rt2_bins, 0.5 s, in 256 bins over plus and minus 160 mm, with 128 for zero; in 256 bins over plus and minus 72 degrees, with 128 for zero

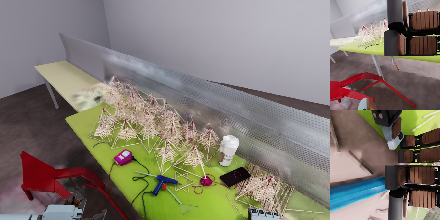R 340 -385 3, 3 -7 -100, -81 58 -7, 10, tips -69 -80 100, -70 -102 106, -46 -107 101, -14 -81 62, 5 -92 53. L 362 359 75, 82 32 -47, 32 -94 -7, 147, tips -81 47 121, -118 210 87, -92 222 82, -12 82 61, 8 92 53. Base. Camera 53 -2 788, 83 0 -55, 1 -100 1

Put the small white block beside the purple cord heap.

0 127 128 135 127 129 128 240 128 128 128 128 128 128 128 128 128 128 128 128 128 128 128 128 128 128 128 128 128 1 128 128 128 128 128 128 128 128 128 128 128 128 128 128 128 128 128 128
